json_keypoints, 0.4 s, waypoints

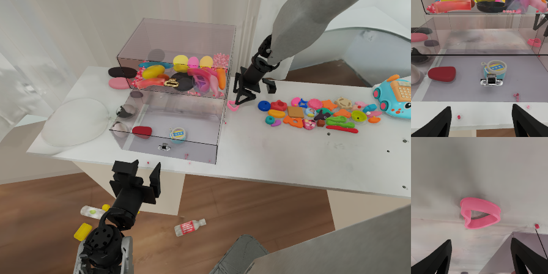R 501 -468 56, 28 28 -92, -71 71 0, 60. L 473 -56 102, 56 -79 -25, -81 -58 0, 61. Base. Head -45 55. Camera 186 4 597, 41 -39 -82, -70 -71 0
{"right": {"points": [467.3, -502.6, 165.9, 529.5, -496.9, 55.8, 472.8, -440.0, 56.0]}, "left": {"points": [405.6, 38.6, 131.9, 440.4, -79.6, 102.1, 506.4, -32.1, 101.8]}, "base": [0.0, 0.0, 0.000], "head": [-0.783, 0.963]}

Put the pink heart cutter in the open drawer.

{"right": {"points": [468.5, -503.3, 163.8, 531.6, -498.3, 54.0, 474.3, -440.4, 53.9]}, "left": {"points": [405.6, 38.6, 132.0, 439.8, -80.0, 102.1, 506.9, -31.7, 101.8]}, "head": [-0.781, 0.963]}
